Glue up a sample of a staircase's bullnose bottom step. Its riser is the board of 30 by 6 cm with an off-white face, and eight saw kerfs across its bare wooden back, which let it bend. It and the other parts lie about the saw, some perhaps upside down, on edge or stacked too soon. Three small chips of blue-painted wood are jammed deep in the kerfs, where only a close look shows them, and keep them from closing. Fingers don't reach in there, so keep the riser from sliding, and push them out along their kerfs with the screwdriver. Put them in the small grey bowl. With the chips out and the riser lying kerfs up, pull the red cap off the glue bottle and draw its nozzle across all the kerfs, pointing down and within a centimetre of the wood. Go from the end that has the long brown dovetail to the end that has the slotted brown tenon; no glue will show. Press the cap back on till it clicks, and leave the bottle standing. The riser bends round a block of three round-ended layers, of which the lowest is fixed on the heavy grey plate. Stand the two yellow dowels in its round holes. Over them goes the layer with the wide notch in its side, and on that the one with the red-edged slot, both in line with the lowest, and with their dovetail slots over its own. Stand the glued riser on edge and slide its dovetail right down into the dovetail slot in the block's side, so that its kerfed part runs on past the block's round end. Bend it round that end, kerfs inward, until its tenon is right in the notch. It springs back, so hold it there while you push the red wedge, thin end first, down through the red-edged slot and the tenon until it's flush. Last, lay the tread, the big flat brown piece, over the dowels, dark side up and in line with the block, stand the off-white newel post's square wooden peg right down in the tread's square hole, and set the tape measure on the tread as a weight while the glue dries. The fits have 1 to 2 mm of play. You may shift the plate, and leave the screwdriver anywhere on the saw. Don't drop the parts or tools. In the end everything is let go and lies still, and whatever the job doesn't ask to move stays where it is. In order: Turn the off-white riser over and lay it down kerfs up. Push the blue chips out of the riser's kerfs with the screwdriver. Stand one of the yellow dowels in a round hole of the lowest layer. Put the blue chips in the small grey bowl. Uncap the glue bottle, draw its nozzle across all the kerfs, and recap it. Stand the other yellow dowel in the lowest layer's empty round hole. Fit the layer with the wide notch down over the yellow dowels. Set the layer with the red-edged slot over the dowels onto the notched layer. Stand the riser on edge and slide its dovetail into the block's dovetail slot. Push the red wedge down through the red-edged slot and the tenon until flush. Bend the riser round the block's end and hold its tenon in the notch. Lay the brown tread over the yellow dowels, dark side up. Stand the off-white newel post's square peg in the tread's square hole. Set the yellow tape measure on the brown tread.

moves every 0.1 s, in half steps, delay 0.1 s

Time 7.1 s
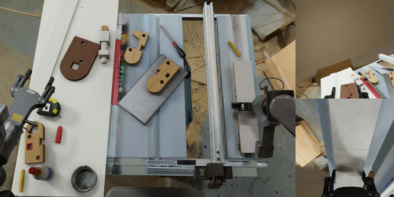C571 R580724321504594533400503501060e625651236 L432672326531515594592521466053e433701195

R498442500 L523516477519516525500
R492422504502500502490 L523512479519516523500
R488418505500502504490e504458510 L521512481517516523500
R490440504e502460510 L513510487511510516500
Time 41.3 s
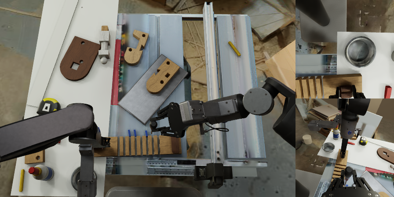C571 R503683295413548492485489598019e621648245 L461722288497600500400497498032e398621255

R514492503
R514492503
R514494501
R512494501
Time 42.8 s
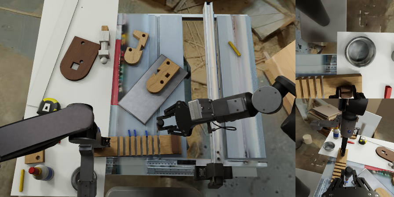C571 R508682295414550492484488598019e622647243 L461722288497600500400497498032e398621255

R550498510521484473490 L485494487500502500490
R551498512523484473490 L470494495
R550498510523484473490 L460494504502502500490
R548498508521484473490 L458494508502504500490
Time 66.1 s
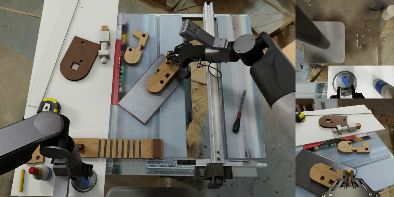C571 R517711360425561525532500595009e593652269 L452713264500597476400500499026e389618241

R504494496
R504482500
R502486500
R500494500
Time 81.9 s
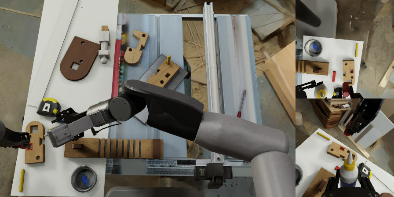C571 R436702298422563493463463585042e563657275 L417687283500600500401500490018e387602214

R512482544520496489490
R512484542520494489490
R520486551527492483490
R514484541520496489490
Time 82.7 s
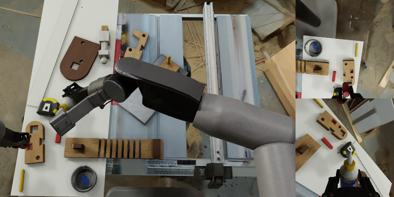C571 R445697318438577512447447567042e560642278 L417688283500600500401500490018e387602214

R529490527533490482490e512478501
R533494513533490484490e522484501
R534500490529486487490
R539504482531486487490
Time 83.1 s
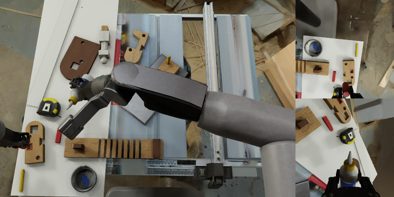C571 R451696323446580527436440549042e563636279 L417688283500600500401500490018e387602214

R541506474533486486490
R539508468533484486490
R539508466534484488490
R541508468532484489490
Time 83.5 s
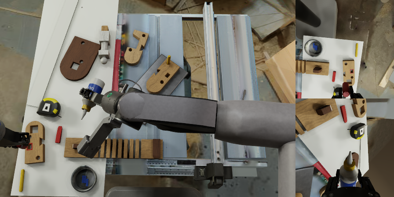C571 R460697319450576541427437526042e571632278 L417688283500600500401500490018e387602214

R541510468531484487490
R541508470533486486490e526488495
R541508466531484487490e524488495
R540512464529484487490
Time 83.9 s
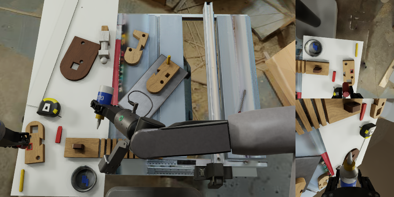C571 R468699314451569554420441503042e576628277 L417688283500600500401500490018e387602214

R541510468531486487490
R539510468531486487490
R541510468531484487490
R541510468533484486490
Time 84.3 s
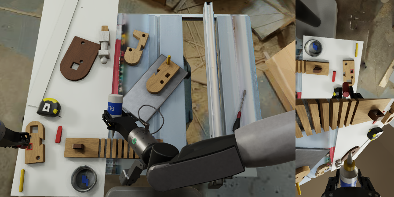C571 R476701308451559564415450482042e578623276 L417688283500600500401500490018e387602214

R541512466533486486490
R541514466531484487490e482486501
R523510477516490489490e500504500
R523512481514494491490
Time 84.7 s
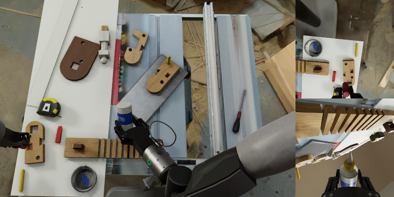C571 R484702303449548572414464463042e576619276 L417688283500600500401500490018e387602214

R521502481520492495490
R525512477518490491490e496510502
R513506487510494494490e518524501
R516510489506498496490
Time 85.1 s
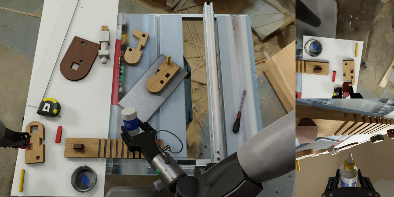C571 R488703300447541574415473454042e574620277 L417688283500600500401500490018e387602214

R509502488510496498490
R511506485510496496490e516526499
R509504488508494496490e532534499
R514508491504498498490
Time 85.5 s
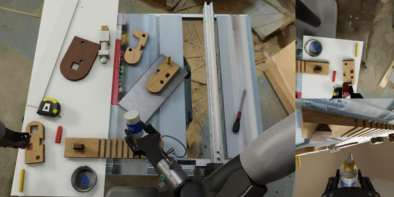C571 R490703298446537575416479450042e576624277 L417687283500600500401500490018e387602214

R512504491508498498490
R510504490508496498490e526532495
R502506490e530530495
R504504498
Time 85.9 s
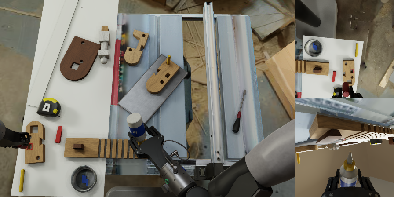C571 R493704296444534576417484446042e580628276 L417687283500600500401500490018e387602214

hold
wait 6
R497508486510490504490
R495516474522480509490
R505534476520484505490e530570489
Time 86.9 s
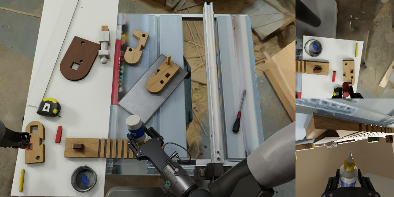C571 R491703294439527575421484441042e582631276 L417687283500600500401500490018e387602214

R507538482512488503490e545574480
R500526492504496502490
R490512500
R472500501e512534489
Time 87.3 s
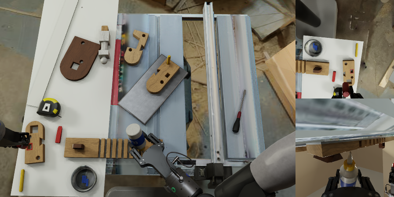C571 R491708291433519572426488434042e587642274 L417687283500600500401500490018e387602214

R466500502e515544485
R470502503
R466500502
R462498502e500540490
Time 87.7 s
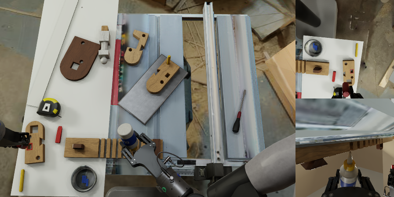C571 R485708291433520572426488434042e587649272 L417687283500600500401500490018e387602214

R462498502e507548484
R470502503
R466502502
R464500500e488534493
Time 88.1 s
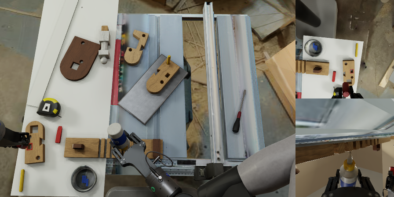C571 R477708292433520572426488434042e586655271 L417687283500600500401500490018e387602214

R464500500e489538488
R466502500
R464500500
R462498500
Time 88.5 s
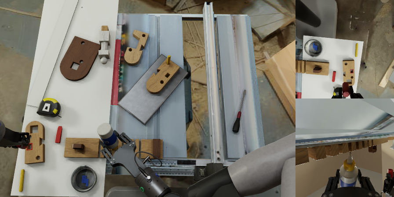C571 R470708292433520572426488434042e582661270 L417687283500600500401500490018e387602214

R462498502e480526493
R464498500e482530491
R466502500
R478500499
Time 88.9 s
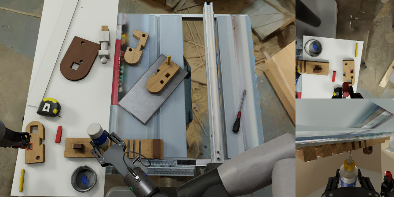C571 R463708292433519572426488434042e578664270 L417687283500600500401500490018e387602214

R480500501
R478500501
R476498501e490522490
R486500501e499524486
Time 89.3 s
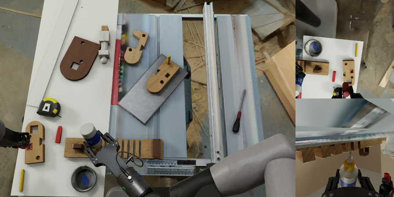C571 R459707292433519572426488434042e574666270 L417687283500600500401500490018e387602214

R492504500
R490502502
R486500501
R484500499
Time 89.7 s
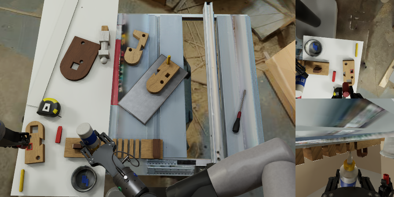C571 R456707292433519572426488434042e573669268 L417687283500600500401500490018e387602214

R484500499e495520488
R490500500e501522486
hold
hold
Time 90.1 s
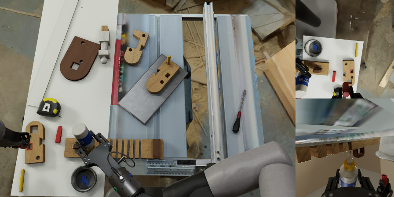C571 R454707292433519572426488434042e572672267 L417687283500600500401500490018e387602214

hold
hold
R500472502
R498444504
R489440529488498507490
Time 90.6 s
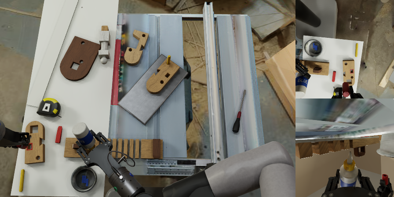C571 R454705292433520572425488434042e573671267 L417687283500600500401500490018e387602214

R482454551476496509490e520480507
R490466550482500507490e516488503
R490474554480500507490
R483482561472498507490
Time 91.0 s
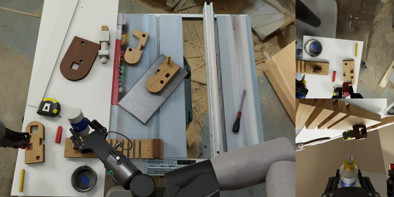C571 R451697299431527567428475435042e575667269 L417687283500600500401500490018e387602214

R489476561482500507490
R487478559480500507490
R481484563470498509490
R486478551482500507490
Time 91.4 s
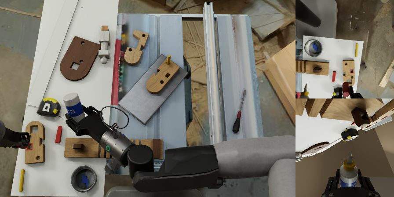C571 R448695310428536559431459440042e576664270 L417687283500600500401500490018e387602214

R488484537480502507490
R479490527468500509490
R481490523464504510490
R482494509464504510490
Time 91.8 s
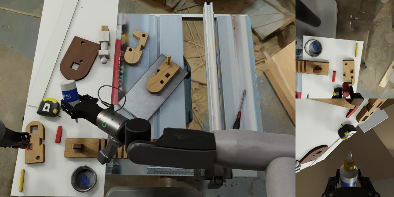C571 R445693317426544551433445451042e573663271 L417687283500600500401500490018e387602214

R483500489466506510490
R485506477464508510490
R482508467462506510490
R485508469464506510490
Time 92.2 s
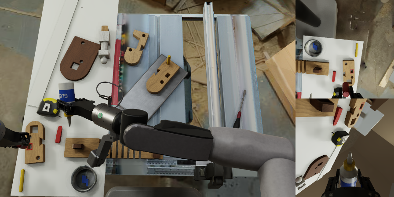C571 R442694315425551542435430471042e570666270 L417687283500600500401500490018e387602214

R487510469464508510490
R484510467464508510490
R484510465464508510490
R484510467464506510490
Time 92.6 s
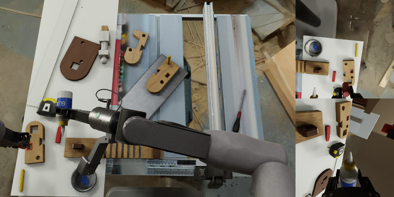C571 R439696308424556533439421494042e567670268 L417687283500600500401500490018e387602214

R484510467462506510490
R486510467462508508490
R484510465462508508490
R484510465464506510490
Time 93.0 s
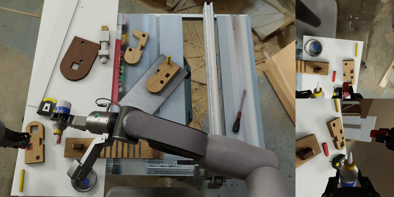C571 R437698302422559521444419519042e564675265 L417687283500600500401500490018e387602214

R484510467464506510490
R486510467462508510490
R484508465462508510490e491514488
R484510465462506510490e494512490
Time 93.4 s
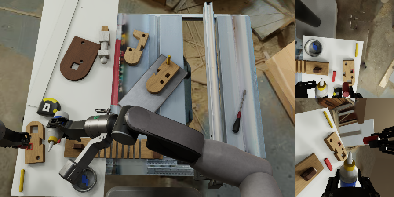C571 R434700295419557510452424543042e562680262 L417687283500600500401500490018e387602214

R486512467464506508490
R486512467462508508490
R484510465462508510490
R484510465462506510490
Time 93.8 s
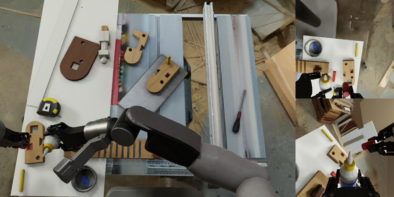C571 R431702288415553500459435564042e560683259 L417687283500600500401500490018e387602214

R484510465462506510490e495516482
R484508465464508508490e497514484
R486512465464506508490
R486512463462506510490
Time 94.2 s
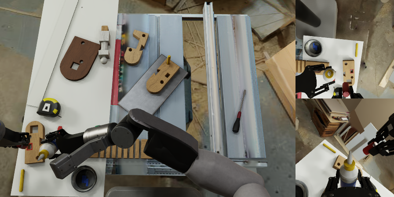C571 R429704282412547491467453581042e559687254 L417687283500600500401500490018e387602214

R486510467462508510490
R484508465462508508490
R484508463462506510490e495516478
R484508463462506510490e499514478
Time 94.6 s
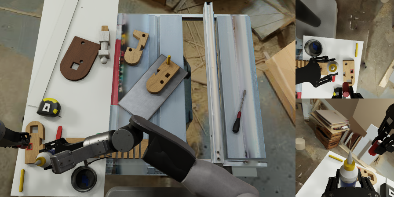C571 R426706275408537485474474593042e557692248 L417687283500600500401500490018e387602214

R488516464464506508490 L507502478
R486514463462506508490 L514506457
R485518475476504505490 L518506455
R485522487490502502490 L514502463
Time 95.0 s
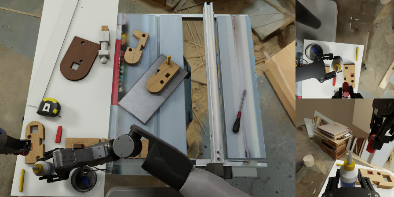C571 R424709269406528481479497598042e556695243 L419689278500600500401500490018e387602210

R488522491494500502490e500496508 L511502469
R492512490e507492516 L507500484
R498512496 L505500486
R498508498 L505500484
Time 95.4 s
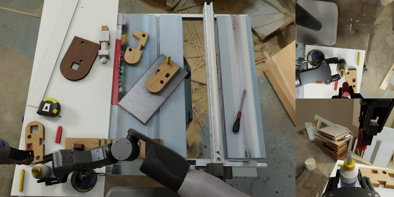C571 R422712268405526480480501598042e555695243 L421689273500600500401500490018e387602205

R496508496 L505500486
R494506496 L505500488
R494506494e505492514 L505502488
R496506494e507490518 L503502488
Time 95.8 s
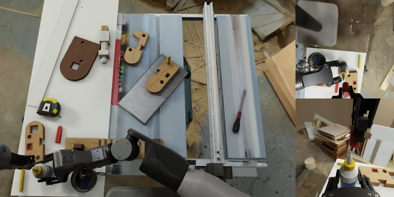C571 R421714268405526481480501598042e555695243 L422689270500600500401500490018e387601203

R498508496 L503500488
R498506498 L504500492
R498502496 Le496510496
Le494512498
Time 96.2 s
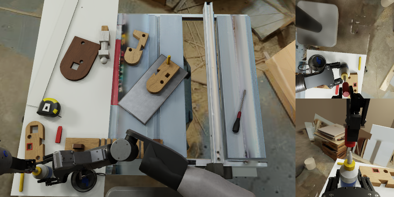C571 R421715268405526480480500598042e556694245 L422690268499600500401499490018e388600201

hold
hold
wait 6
L500508502
L502516504
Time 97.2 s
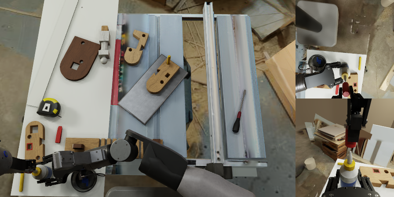C571 R421715267405526480480500598042e556694245 L423690268500600500401500490018e387602201

L502522500
L500524498
L502524498
L502522498
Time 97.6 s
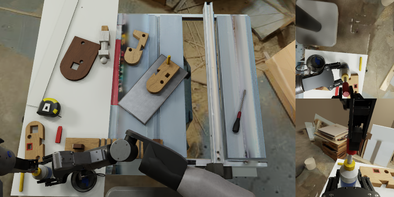C571 R421715267405526480480500598042e556694245 L422694268499600501401499490018e386605202

L502522498
L502520498
L502514500
L502510502
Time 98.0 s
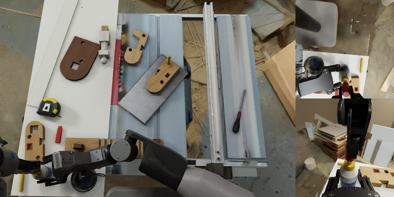C571 R421715267405526480480500598042e556694245 L422698268499600500401499490018e385607203

L502510502
L502512502
L502512502
L502512502
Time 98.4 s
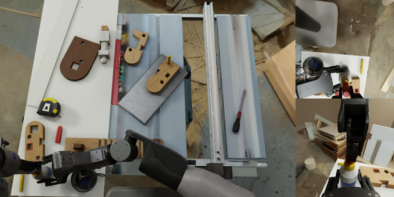C571 R421715267405526480480500598042e556694245 L422700268499600500401499490018e384609204

L502512502
L502508502
L502506502
L502506500
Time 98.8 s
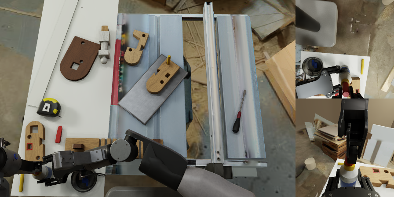C571 R421715267405526480480500598042e556694245 L422701268499600500400499490018e384609204

L502506500
L502506500
L502506500
L502506500
L502506500
L502506500
L502506500
L502506500
L502506500
L502506500
L502506500
L502506500
R500500500500500500529 L502506500500498498515
R500500500500500500529 L502506500500498498515
R500500500500500500525 L502504498498500500512
R500496504500502502507
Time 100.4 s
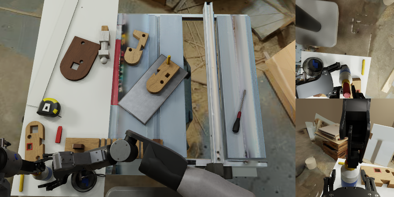C571 R421716267406526480479501598065e556694245 L423701268500600500401500490030e384610204

R500496504
R500496504
R498494504
R498494504
R500496504
R500496504 L498474500
R498496504 L498448500
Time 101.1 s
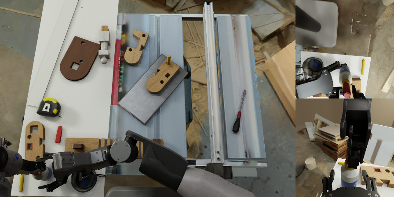C571 R421716267406526480480501598069e556694245 L423701268500600499401500490031e384609204

R524478509 L468444501506498504500
R549460514 L442454499512496507500
R559458523504504500500e563492515 L435492487510496508500
R557464527508506502500e561490513 L441524481508498504500
